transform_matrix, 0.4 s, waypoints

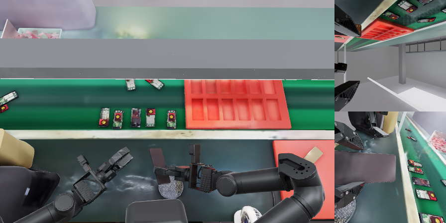R 319 -13 152, 28 74 -60, 21 -66 -72, 77. L 373 109 250, 68 -73 2, -1 1 100, 100. Camera 67 -26 1334, 41 -1 -91, 0 -100 1
right matrix: 0.935 0.211 0.284 0.319 -0.076 -0.664 0.744 -0.013 0.346 -0.717 -0.605 0.152; gripper: 0.077
left matrix: 0.731 -0.011 0.682 0.373 0.682 0.015 -0.731 0.109 -0.002 1.000 0.018 0.250; gripper: 0.100

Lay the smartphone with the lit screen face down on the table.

right matrix: 0.903 0.286 0.322 0.298 0.067 -0.832 0.551 0.027 0.425 -0.476 -0.770 0.117; gripper: 0.066
left matrix: 0.732 -0.006 0.681 0.374 0.681 0.003 -0.732 0.129 0.003 1.000 0.006 0.250
